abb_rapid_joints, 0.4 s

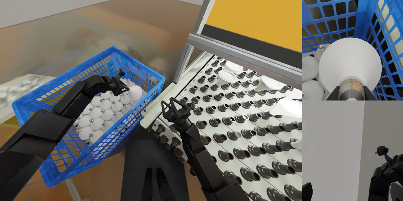R joints 22 7 18 -110 -100 27 23, 391 -49 261, 70 57 43, 33 28 -90, 83. L joints 22 -38 -28 92 46 -32 -52, 554 177 152, 39 -56 -73, -83 -56 -1, 23. Torso joints 52. Base. Camera 217 24 587, 49 -1 -87, -2 -100 0
T_ROB_R: MoveAbsJ [22.3,6.6,17.7,-109.9,-99.5,27.1,23.0], vmax, fine, tool0;
T_ROB_R: g_MoveTo 83.1;
T_ROB_L: MoveAbsJ [21.9,-38.1,-28.5,92.2,45.6,-32.3,-52.0], vmax, fine, tool0;
T_ROB_L: g_MoveTo 22.8;
Set_torso [51.6];
Set_base [0.0,0.0,0.0];

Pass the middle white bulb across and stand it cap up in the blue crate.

T_ROB_R: MoveAbsJ [22.4,6.6,17.6,-109.7,-99.6,27.1,23.1], vmax, fine, tool0;
T_ROB_R: g_MoveTo 84.3;
T_ROB_L: MoveAbsJ [25.7,-29.7,-37.7,77.6,34.2,-31.4,-55.6], vmax, fine, tool0;
T_ROB_L: g_MoveTo 0.0;
Set_base [-0.3,0.0,0.0];
